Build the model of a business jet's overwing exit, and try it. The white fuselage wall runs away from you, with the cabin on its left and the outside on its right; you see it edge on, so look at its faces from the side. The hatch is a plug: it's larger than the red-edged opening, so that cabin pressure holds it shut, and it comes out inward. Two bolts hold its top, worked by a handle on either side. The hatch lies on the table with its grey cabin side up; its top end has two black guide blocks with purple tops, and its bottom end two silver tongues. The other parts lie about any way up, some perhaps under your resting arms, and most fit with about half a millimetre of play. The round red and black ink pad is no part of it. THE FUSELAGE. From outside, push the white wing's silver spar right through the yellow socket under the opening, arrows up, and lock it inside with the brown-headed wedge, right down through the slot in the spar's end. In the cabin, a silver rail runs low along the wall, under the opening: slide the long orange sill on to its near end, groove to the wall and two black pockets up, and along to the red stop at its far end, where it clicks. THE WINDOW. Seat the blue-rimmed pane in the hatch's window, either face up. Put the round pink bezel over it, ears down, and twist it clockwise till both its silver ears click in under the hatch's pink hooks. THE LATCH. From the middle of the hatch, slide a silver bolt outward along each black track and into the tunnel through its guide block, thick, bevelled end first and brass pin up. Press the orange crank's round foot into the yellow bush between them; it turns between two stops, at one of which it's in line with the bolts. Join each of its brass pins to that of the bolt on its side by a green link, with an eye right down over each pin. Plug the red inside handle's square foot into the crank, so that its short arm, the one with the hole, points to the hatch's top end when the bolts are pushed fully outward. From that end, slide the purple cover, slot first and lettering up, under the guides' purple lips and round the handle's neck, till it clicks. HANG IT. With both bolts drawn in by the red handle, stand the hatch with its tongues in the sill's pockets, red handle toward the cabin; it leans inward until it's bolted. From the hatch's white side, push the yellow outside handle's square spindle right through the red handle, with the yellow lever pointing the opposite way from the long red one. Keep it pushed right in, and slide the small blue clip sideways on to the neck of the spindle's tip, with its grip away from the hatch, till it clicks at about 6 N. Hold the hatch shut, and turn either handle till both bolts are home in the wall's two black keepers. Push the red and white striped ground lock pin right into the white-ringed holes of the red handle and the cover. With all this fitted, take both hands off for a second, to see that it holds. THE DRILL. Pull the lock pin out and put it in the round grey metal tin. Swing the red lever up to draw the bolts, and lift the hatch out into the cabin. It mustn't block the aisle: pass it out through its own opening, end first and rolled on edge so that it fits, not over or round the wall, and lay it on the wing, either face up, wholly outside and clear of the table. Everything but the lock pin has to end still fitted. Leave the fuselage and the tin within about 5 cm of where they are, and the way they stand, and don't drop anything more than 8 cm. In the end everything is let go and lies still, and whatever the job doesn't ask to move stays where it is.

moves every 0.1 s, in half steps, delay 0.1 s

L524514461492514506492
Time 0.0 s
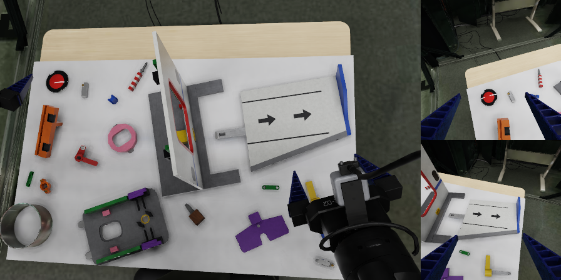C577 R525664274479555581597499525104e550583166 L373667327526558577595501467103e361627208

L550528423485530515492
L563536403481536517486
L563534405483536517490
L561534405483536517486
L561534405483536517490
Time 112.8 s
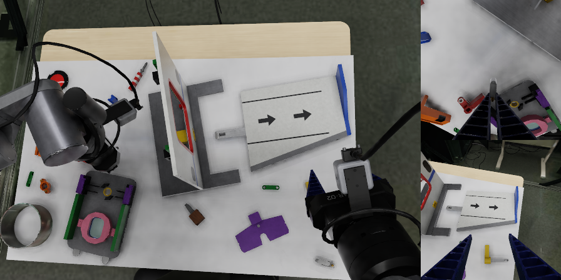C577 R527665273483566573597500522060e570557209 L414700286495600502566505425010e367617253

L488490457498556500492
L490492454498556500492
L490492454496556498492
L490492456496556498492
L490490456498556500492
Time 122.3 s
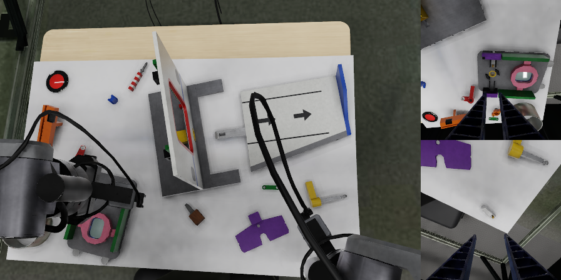C577 R531695227501600502586498552047e569575215 L415685265496600504483504402022e358606259

R486498505500454500500
R484498507502454500500
R486500507502452498500
R486500505500452498500
R486498507500452500500
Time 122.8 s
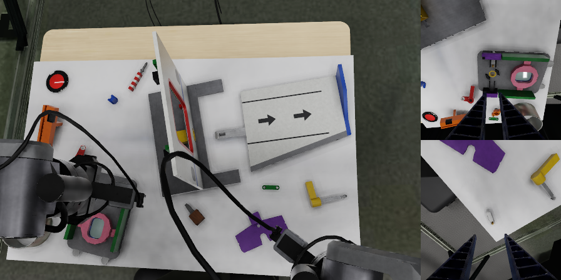C577 R529695228502600503555497583047e568577216 L415685265496600504483504402022e358606259

R490498505502472500500e500506494
R496500502502494500500e500506492
hold
hold
hold
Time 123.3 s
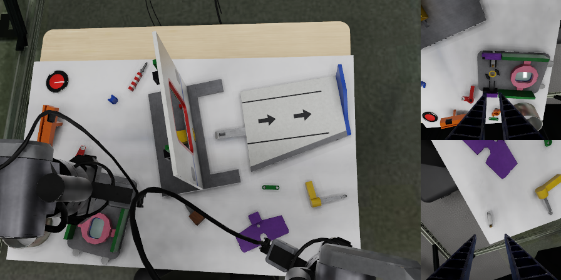C577 R527695229501600504541496591047e568579216 L415685265496600504483504402022e358606259

R498512502500496502488
R500524500502494502488
R502528498504492502492
R502526494502492502500
R502518496
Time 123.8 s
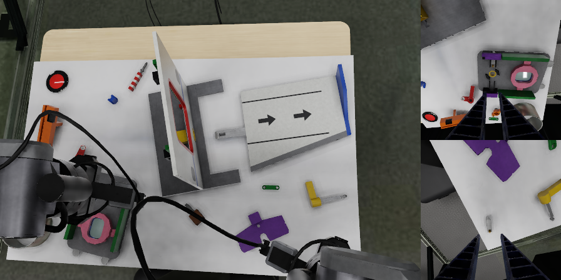C577 R527699229499600506537495593035e568581216 L415685265496600504483504402022e358606259

R502516498502496502488
R500518498502496502488
R502520494500496500493
R500518498502494502500
R502516496
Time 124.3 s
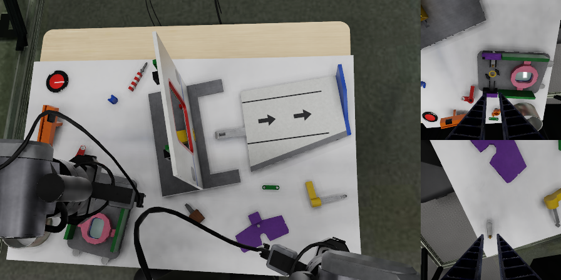C577 R527704229498600507534494594023e567584215 L415685265496600504483504402022e358606259

R504516496500496500500
R500514498
R500512498
R500510500
R502510500
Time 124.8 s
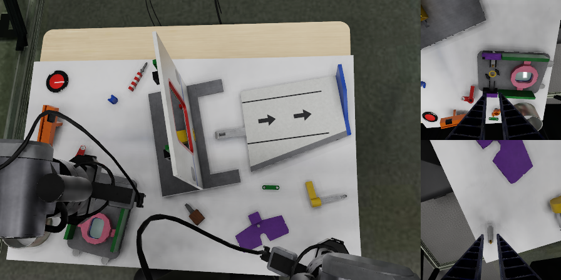C577 R527707229497600508532494595023e566586214 L415685265496600504483504402022e358606259

R500510500
R500510498
R500508498
R500508500
R500510500
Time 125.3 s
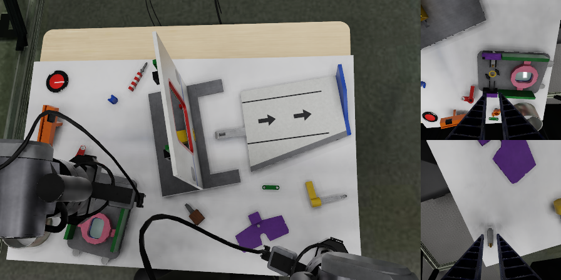C577 R527709229497600508532494595023e566587214 L415685265496600504483504402022e358606259

R500510500
R500510500
R500510500
R500508500
R500504500
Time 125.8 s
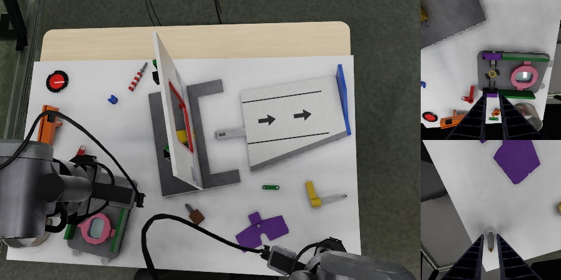C577 R527712229497600508532494595023e565589214 L415685265496600504483504402022e358606259

hold
hold
hold
R500500500502498500478
R500500500502498500478
R500500496500500500490
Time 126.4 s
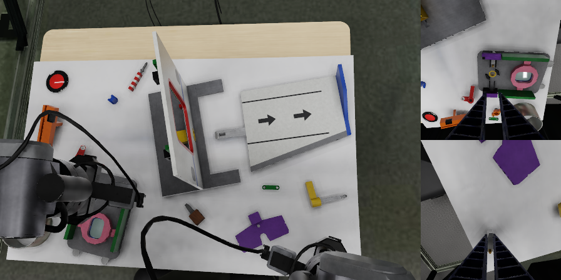C577 R527712229497600509530493595011e565589214 L415685265496600504483504402022e358606259

R500500496498502500491
R500500496498502500491
R500500496498500500491
hold
hold
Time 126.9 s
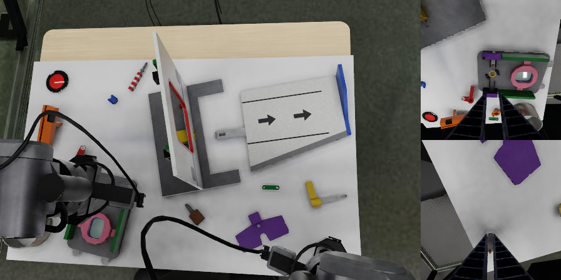C577 R527712229497600508531493595010e565589214 L415685265496600504483504402022e357605258

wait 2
L480492509506482492505
L459482520511464481505
L445480525513458477507
L451478523515458475505
L449478521515456477507
